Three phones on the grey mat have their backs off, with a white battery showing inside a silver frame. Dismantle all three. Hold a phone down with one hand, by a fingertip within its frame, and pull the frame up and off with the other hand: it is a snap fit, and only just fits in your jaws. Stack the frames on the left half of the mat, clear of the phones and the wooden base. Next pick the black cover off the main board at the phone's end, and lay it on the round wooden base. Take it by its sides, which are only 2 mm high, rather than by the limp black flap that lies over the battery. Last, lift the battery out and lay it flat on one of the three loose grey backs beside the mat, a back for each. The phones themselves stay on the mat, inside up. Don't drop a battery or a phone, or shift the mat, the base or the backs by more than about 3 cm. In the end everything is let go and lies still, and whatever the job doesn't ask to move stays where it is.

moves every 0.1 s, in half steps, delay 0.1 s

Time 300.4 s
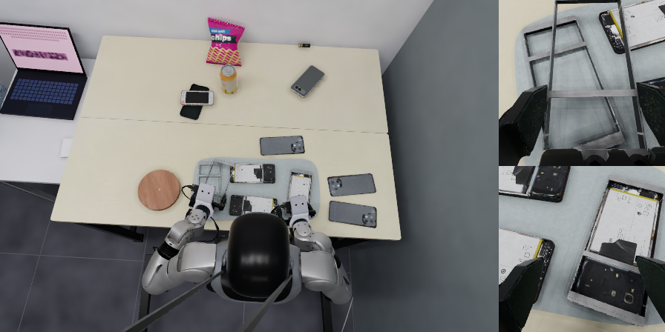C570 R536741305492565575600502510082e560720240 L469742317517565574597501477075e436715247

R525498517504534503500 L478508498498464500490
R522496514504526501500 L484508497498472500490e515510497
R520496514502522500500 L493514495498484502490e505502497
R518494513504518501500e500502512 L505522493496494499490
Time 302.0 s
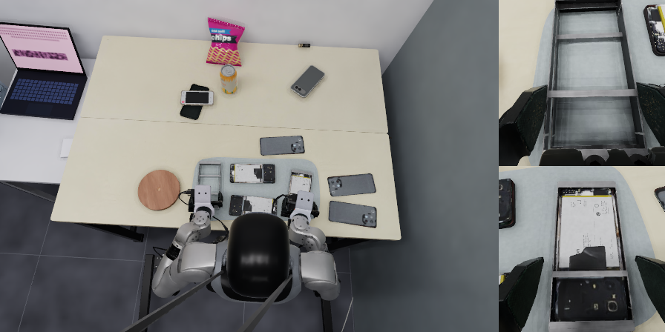C570 R543742309514565575598501481082e555723243 L465747318501565576600501498075e441718245

L502502498
hold
hold
hold
L500500498500498500514
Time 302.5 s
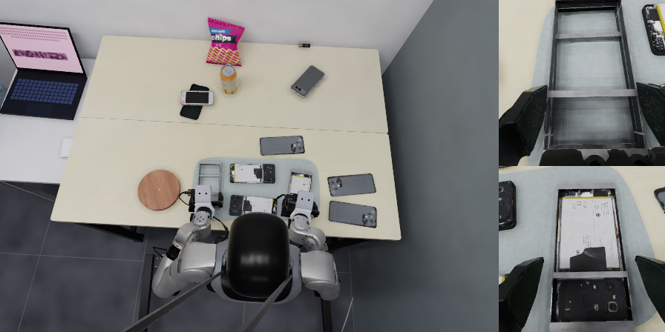C570 R543742309514564575598502481082e555723243 L465747318501565576600501497075e441718245

L500500498500498500507
L500500500500498500505
hold
hold
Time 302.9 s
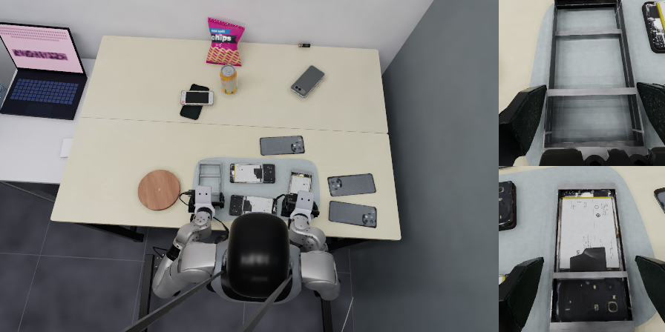C570 R543742309514564575598502481082e555723243 L465747317501566575600501498081e441718245

hold
L500484502
L500468502
L522464512500512500500
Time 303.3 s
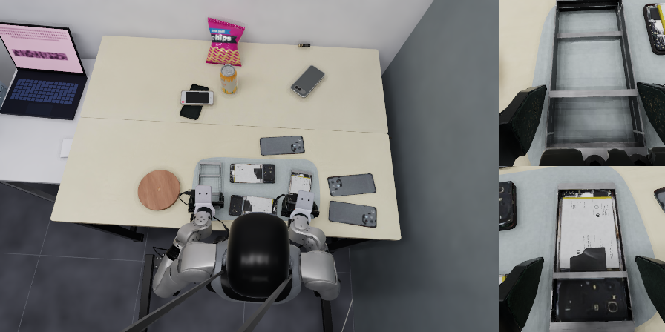C570 R543742309514564575598502481082e555723243 L465746318500566575600502498081e441719246

L540468524498524500500
L559484531496534501500
L565500532493538503500
L547512519493528503500
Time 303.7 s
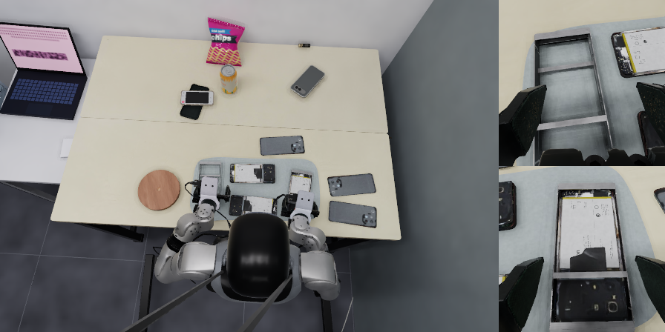C570 R543742309514564575598502481082e555723243 L474739324513564576598502481081e441720257

L552516518491530502500
L560512525493534503500
L546508525495528503500
L547514519495528505500
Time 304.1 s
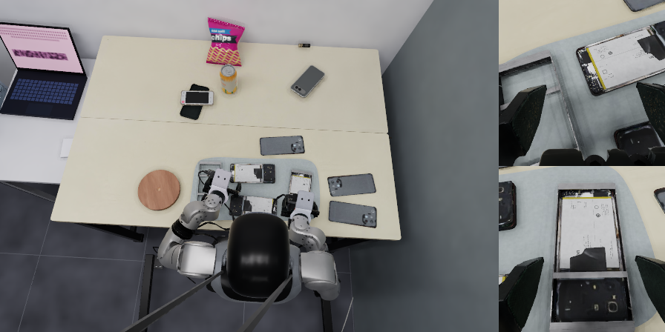C570 R543742309514564575598502481082e555723243 L485740328527566570593502462081e442720268

L557512523495534505500
L572506530497542506500
L573512522495544505500
L572512519495542505500
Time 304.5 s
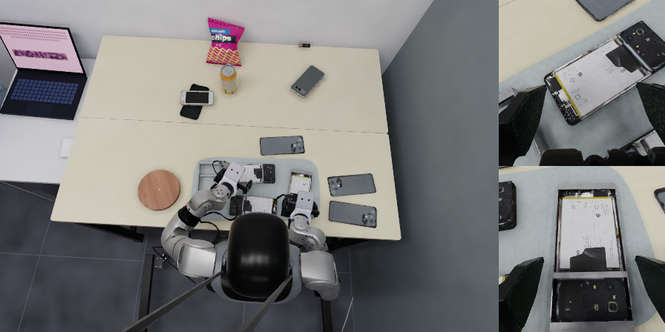C570 R543742309514564575598502481082e555723243 L495740332539567563583504444081e445717277

L571510521497542504500
L574508520497542504500
L572506515497542504500
L573506511497542504500
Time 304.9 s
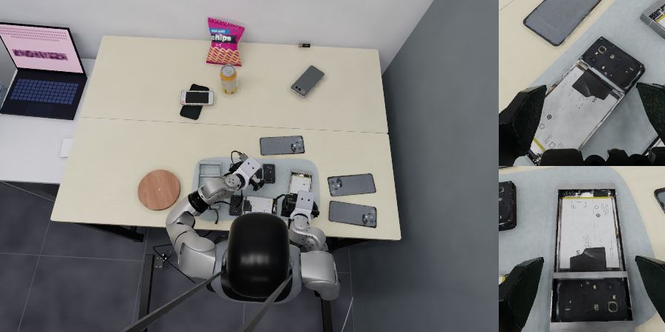C570 R543742309514564575598502481082e555723243 L511742334555569546561504421081e450712289

L570504509499542504500
L570504509499540504500
L570502507501540504500
L570500505501542504500
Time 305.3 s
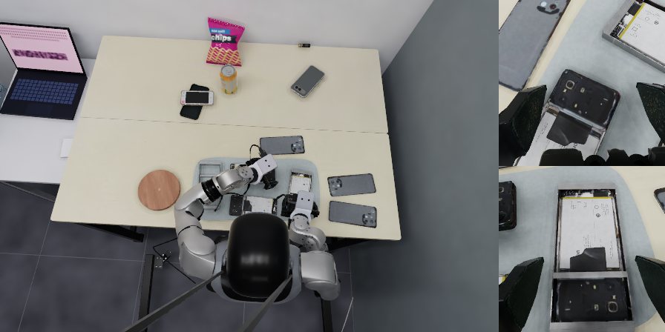C570 R543742309514564575598502481082e555723243 L525743333564571529538503407081e458707297

L569498503502542502500
L561498499502538502500
L551498501502532502500
L542496502502526502500
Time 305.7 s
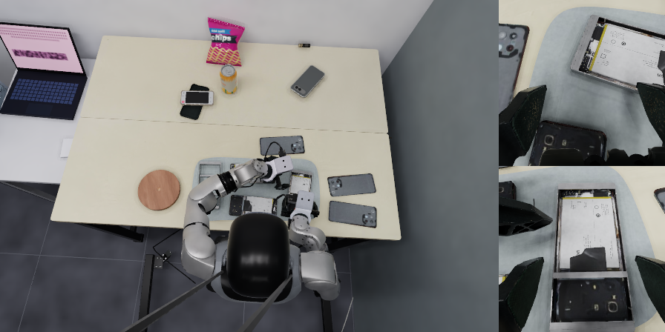C570 R543742309514564575598502481082e555723243 L536744330568572511513503401081e467703301

L525494509502514500500
L519492510502510500500
L521488508502510500500
L525486509504512499500
